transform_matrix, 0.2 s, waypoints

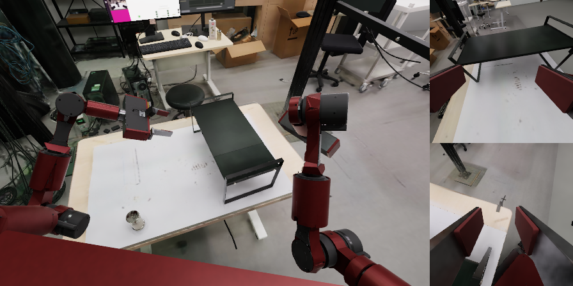R 586 -244 239, 44 -46 -77, -69 -73 4, 40. L 619 264 230, 39 -77 -51, -91 -39 -13, 91. Base. Head 8 48. Camera 95 11 737, 66 9 -74, 14 -99 0
right matrix: 0.581 -0.685 0.440 0.586 -0.508 -0.727 -0.462 -0.244 0.636 0.045 -0.771 0.239; gripper: 0.040
left matrix: 0.097 -0.914 0.394 0.619 -0.512 -0.385 -0.768 0.264 0.854 -0.127 -0.505 0.230; gripper: 0.091
base: 0.000 0.000 0.000
head: 0.139 0.838

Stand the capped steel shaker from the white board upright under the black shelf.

right matrix: 0.637 -0.549 0.540 0.588 -0.413 -0.836 -0.362 -0.264 0.651 0.008 -0.759 0.240
left matrix: 0.086 -0.923 0.375 0.521 -0.465 -0.370 -0.804 0.300 0.881 -0.106 -0.461 0.202; gripper: 0.092
base: 0.000 0.000 0.001
head: 0.139 0.834
